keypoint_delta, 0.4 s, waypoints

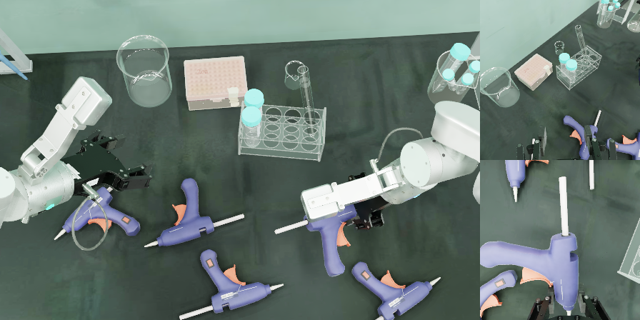R 178 978 387, -31 95 9, -30 -19 93, 30. L -158 825 410, 52 64 57, 75 -2 -66, 52. Camera 1071, 0 90 44, 100 0 0

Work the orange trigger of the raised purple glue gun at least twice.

R465519522551503503569521449 L495498501495501505501499499
